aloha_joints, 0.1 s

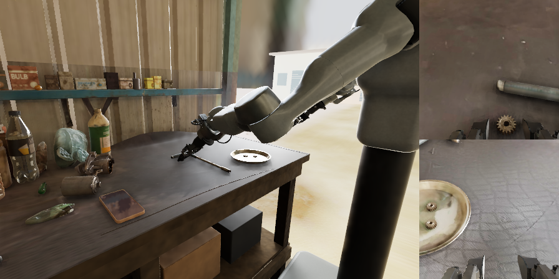R joints 3 -2 -69 134 80 -18 18, 406 -207 134, 62 36 -69, 50 -87 0, 37. L joints 17 -55 30 -74 -83 24 -47, 690 248 10, 71 13 -69, 18 -98 0, 38. Camera -45 863 355, 65 -71 -26, -73 -68 1
[0.292, -0.964, 0.523, -1.291, -1.457, 0.426, -0.822, 0.42, 0.060, -0.038, -1.200, 2.342, 1.388, -0.305, 0.323, 0.41]

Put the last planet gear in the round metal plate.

[0.280, -0.953, 0.548, -1.288, -1.478, 0.418, -0.807, 0.00, 0.060, -0.038, -1.200, 2.342, 1.388, -0.305, 0.323, 0.42]
